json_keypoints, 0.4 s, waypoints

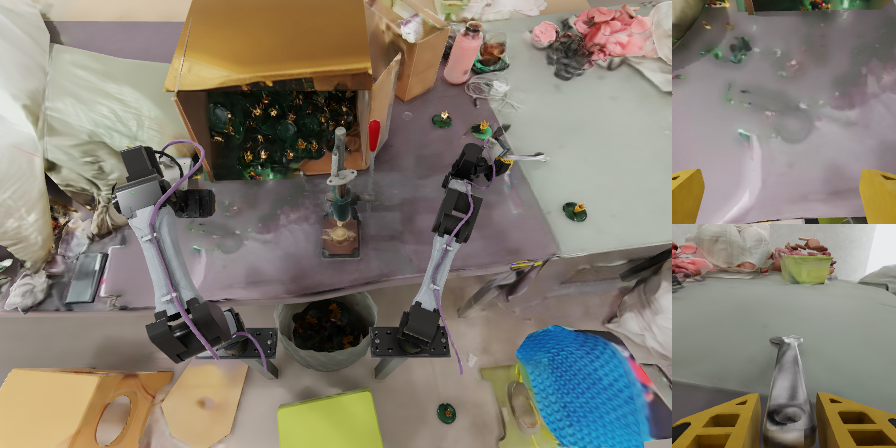R 578 -610 75, 29 -96 0, -96 -29 6, 24. L 269 312 285, 52 0 -85, 1 -100 0, 75. Camera -192 -19 1002, 49 -2 -87, -1 -100 1
{"right": {"points": [543.6, -495.3, 74.8, 599.1, -603.9, 73.8, 557.1, -616.5, 76.5]}, "left": {"points": [206.6, 311.7, 387.9, 269.3, 264.7, 285.3, 268.9, 359.8, 285.5]}}

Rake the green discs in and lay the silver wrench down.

{"right": {"points": [570.3, -446.7, 119.0, 640.4, -543.6, 133.6, 623.2, -553.9, 133.5]}, "left": {"points": [206.8, 311.5, 388.4, 269.8, 264.0, 286.2, 269.9, 359.3, 286.4]}}
